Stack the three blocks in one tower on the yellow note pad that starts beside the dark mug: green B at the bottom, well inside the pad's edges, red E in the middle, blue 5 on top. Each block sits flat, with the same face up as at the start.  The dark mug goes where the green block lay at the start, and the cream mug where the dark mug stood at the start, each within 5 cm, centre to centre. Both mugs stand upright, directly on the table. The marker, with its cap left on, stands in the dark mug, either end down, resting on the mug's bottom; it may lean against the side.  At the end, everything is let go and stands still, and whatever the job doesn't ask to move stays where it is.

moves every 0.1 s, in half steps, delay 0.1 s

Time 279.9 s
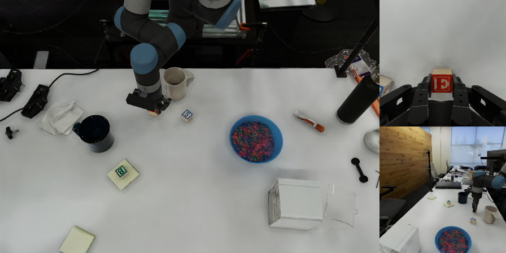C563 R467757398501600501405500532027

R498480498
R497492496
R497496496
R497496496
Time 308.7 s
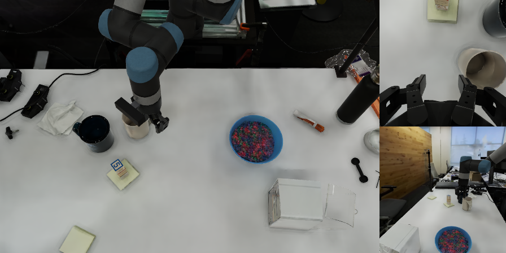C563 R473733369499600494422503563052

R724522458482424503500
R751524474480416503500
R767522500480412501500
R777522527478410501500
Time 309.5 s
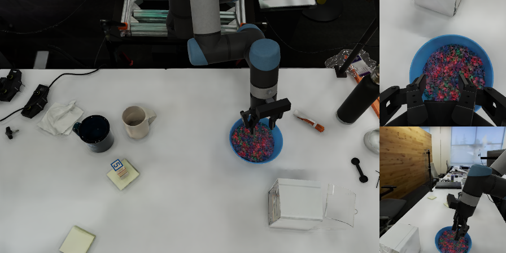C563 R562738371516595472407505465052

R683512616483434496500
R648510609488446498500
R606510587490460498500
R564508559494474499500
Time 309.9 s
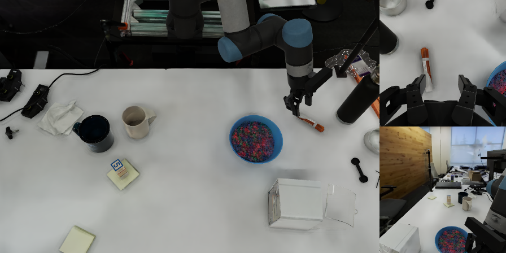C563 R594739390529591471428501431052

R526508526498488498500
R505506509
R498508502
R498508502
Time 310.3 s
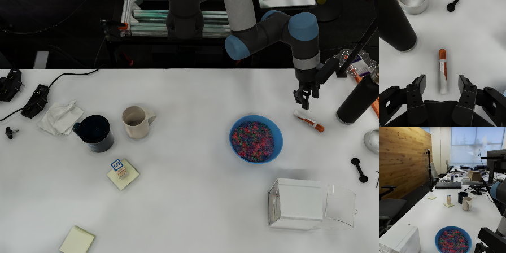C563 R600739395532590471433500425052

R498506502
R498506502
R498504502
hold
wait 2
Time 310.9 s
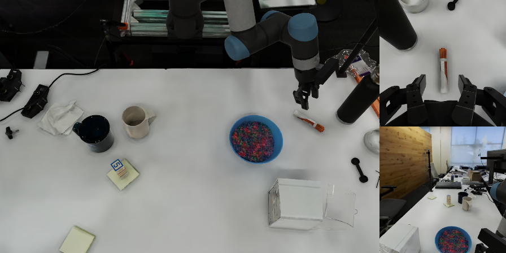C563 R600739395532591472433500425052

hold
R497512496
R493522493500496500500
R493526493
R495526495500494500500
R500530498
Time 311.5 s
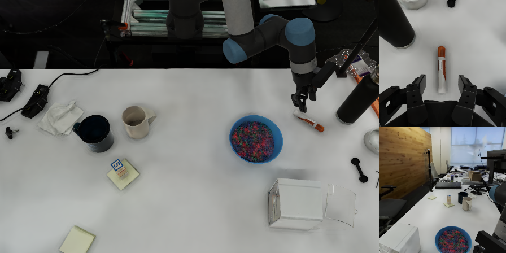C563 R599743394532591472435500424052

R500532498500496502500
R500532500500496500500
R500532500500494500500
R500532500
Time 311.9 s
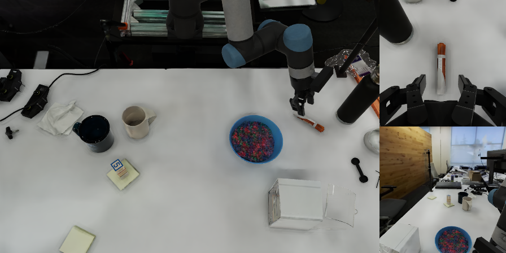C563 R599748394533591473437500422052

R500532500
R500532500
R500532500
R500532500
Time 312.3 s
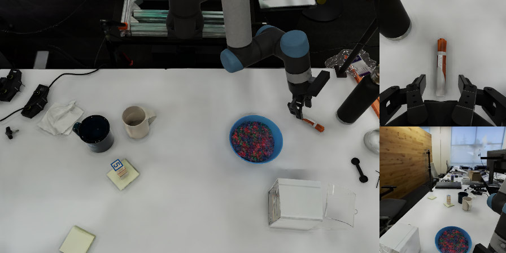C563 R599754394533591474438500422052

R500532500
R500532500
R500526500
R500520500
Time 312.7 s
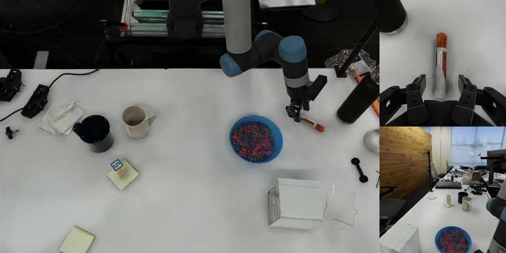C563 R599760394533591474438500422052

R500512500
R500508500
hold
hold
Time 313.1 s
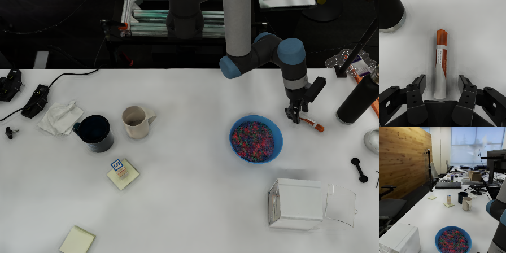C563 R599762394533591474438500422052

R500500500500498500460
R500500500500498500460
R500500500500500500460
R500498500500500500464
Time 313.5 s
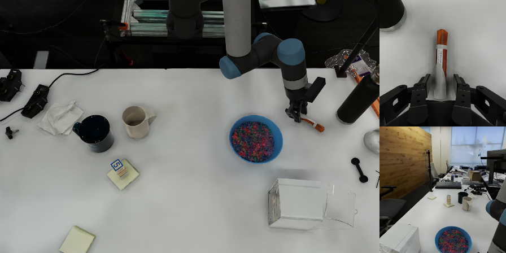C563 R599762394533591474438500421029

R500498500500500500478
R502498500500498500482
R502496500500500500482
R500494500500500500482
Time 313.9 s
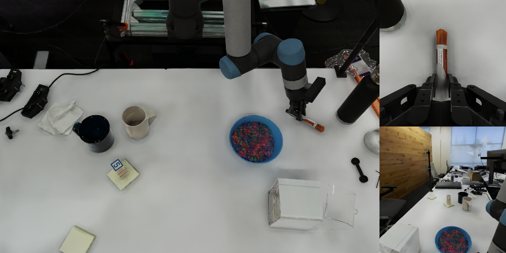C563 R599762394533591474439500421017

R500484498
R498472498
R497464496
R497462496
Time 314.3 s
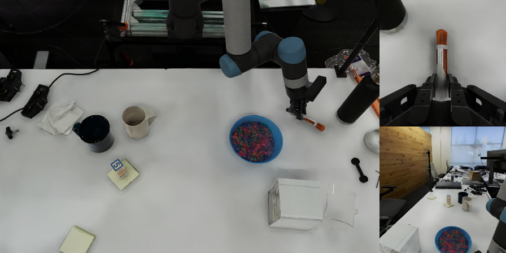C563 R598759394533591474438500421017

R497462496
R497462496
R497462496
R499470496
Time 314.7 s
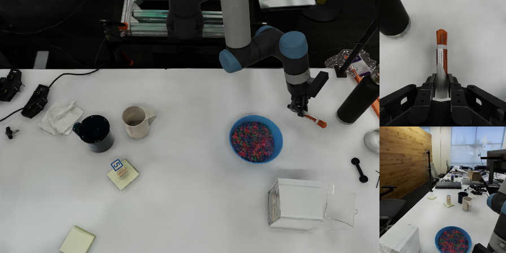C563 R598754394533591474438500421017

R499468496
R497466494
R497460494
R497460494
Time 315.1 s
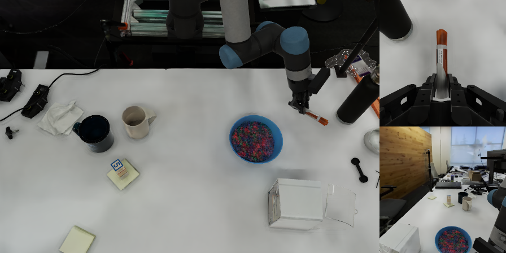C563 R597749394533591475438500421017

R499462494
R499460492
R499460492
R499466494
